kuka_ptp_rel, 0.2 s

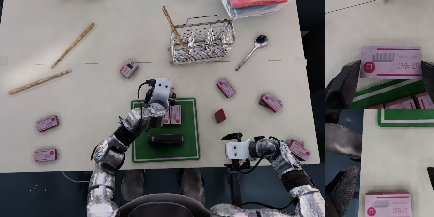R joints -15 -99 46 -8 36 -18 57, 171 -212 55, -2 57 -82, 100 4 1, 79. L joints -56 13 -37 18 -75 52 51, 385 -7 46, 68 -18 -71, -27 -96 -1, 68. Camera 149 7 863, 21 -1 -98, -1 -100 1

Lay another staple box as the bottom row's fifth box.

R: GRIP(79.4)
L: PTP_REL {A1 -1.36, A2 3.08, A3 -2.83, A4 -2.50, A5 0.73, A6 2.80, A7 -8.02}
L: GRIP(55.4)
